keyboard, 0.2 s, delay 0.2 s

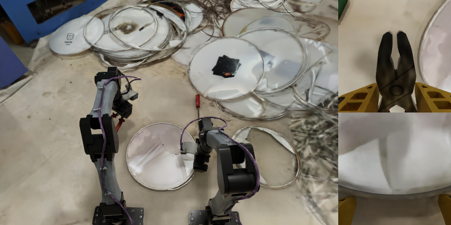R 146 927 373, -14 99 2, 15 0 99, 93. L -208 807 546, 7 100 6, 80 -2 -60, 36. Camera 945, 1 83 56, 100 -1 0

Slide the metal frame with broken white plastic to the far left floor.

R> a17 w5 q2 L> a1 x36
